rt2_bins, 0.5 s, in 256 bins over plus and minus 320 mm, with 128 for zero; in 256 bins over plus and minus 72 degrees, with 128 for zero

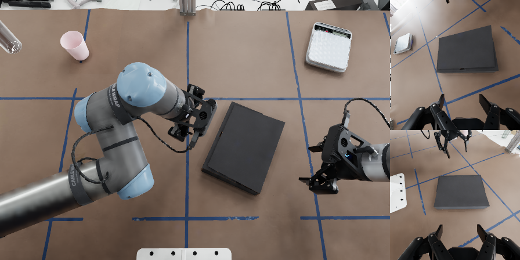R 333 -325 131, 18 38 -91, 90 -43 0, 88. L 473 -33 118, 17 -34 -92, -86 41 -30, 88. Camera 189 -20 792, 35 -1 -94, -1 -100 1

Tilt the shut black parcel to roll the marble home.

1 128 128 128 128 128 128 1 128 128 128 128 128 128 1
